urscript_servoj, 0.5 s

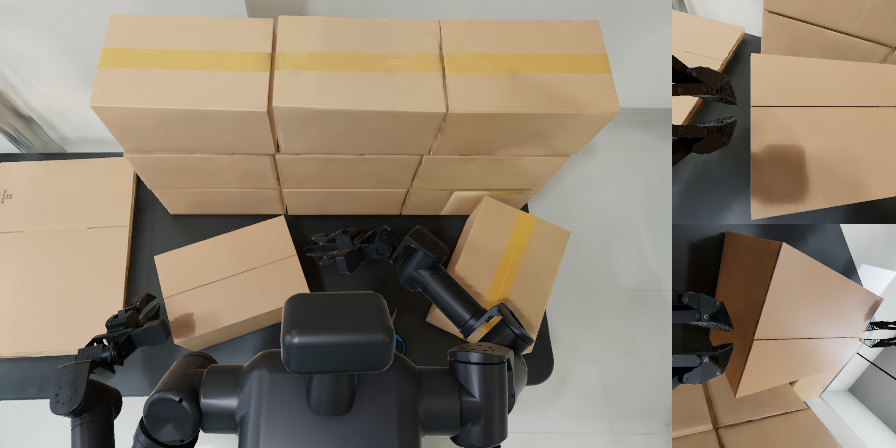R joints -20 -29 46 -91 21 -13 47, 387 60 184, 10 81 -58, 80 28 53, 17. L joints 56 23 40 -119 -31 -13 -41, 240 455 188, 62 -11 -78, -77 -28 -58, 18. Camera -10 5 1444, 35 -2 -94, 0 -100 2
servoj([-0.3539, -0.5025, 0.7957, -1.5842, 0.3607, -0.2199, 0.8151]) # right
rq_move(208) # right
servoj([0.9798, 0.4099, 0.6951, -2.0758, -0.5409, -0.2303, -0.7071]) # left
rq_move(208) # left

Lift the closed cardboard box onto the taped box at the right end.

servoj([-0.3590, -0.4811, 0.8139, -1.5217, 0.3788, -0.2554, 0.7855]) # right
rq_move(206) # right
servoj([0.9570, 0.4139, 0.6517, -2.0372, -0.5711, -0.2356, -0.6777]) # left
rq_move(206) # left
